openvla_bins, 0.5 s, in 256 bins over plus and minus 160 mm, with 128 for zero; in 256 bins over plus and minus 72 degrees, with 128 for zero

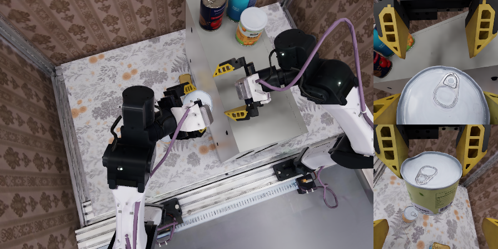R 92 -77 596, -90 24 36, -33 -92 -22, 92. L 26 -47 582, 72 -40 57, 34 92 21, 74. Camera 1006, 0 -24 -97

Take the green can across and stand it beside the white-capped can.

88 140 147 125 126 126 255 128 128 128 128 128 128 89
